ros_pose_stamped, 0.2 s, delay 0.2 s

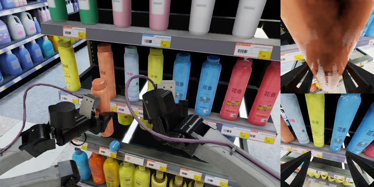R 217 -72 374, 96 16 -23, 18 -98 9, 84. L 191 151 299, 95 -29 -15, -29 -96 3, 59. Camera -325 -160 765, 80 26 -55, 31 -95 0
right_pose: {position: {x: 0.2165, y: -0.0721, z: 0.3741}, orientation: {x: -0.776, y: -0.099, z: -0.622, w: 0.024}}
right_gripper: {position: 0.0844}
left_pose: {position: {x: 0.1914, y: 0.1513, z: 0.2995}, orientation: {x: 0.752, y: -0.099, z: 0.643, w: 0.107}}
left_gripper: {position: 0.0589}

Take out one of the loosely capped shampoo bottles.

right_pose: {position: {x: 0.2533, y: -0.0971, z: 0.3895}, orientation: {x: -0.705, y: 0.000, z: -0.709, w: 0.009}}
right_gripper: {position: 0.0848}
left_pose: {position: {x: 0.1912, y: 0.1866, z: 0.3387}, orientation: {x: 0.749, y: -0.090, z: 0.649, w: 0.100}}
left_gripper: {position: 0.0185}
